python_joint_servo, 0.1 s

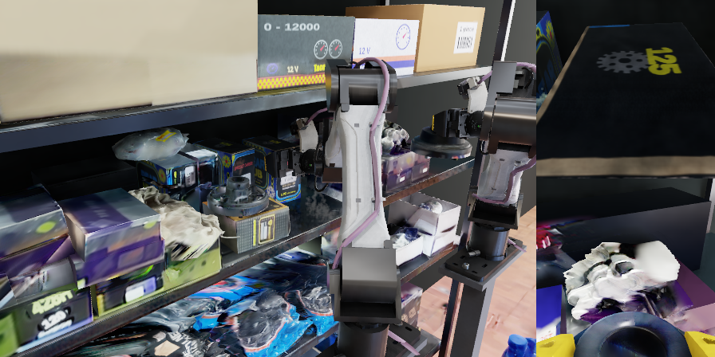R joints -70 44 17 16 -51 -8, 206 -393 208, 94 -32 -12, -32 -95 -1, 52. L joints -45 125 66 48 -41 -7, 462 -105 114, 99 -5 -15, -5 -100 -2, 93. Camera -245 586 420, 70 -63 -34, -67 -74 0
right.servo_j([-1.215, 0.767, 0.298, 0.284, -0.881, -0.133])
right.gripper.move(0.052)
left.servo_j([-0.779, 2.180, 1.147, 0.833, -0.719, -0.120])
left.gripper.move(0.093)

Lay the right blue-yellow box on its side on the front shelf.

right.gripper.move(0.035)
left.servo_j([-0.782, 2.182, 1.148, 0.830, -0.717, -0.121])
left.gripper.move(0.090)
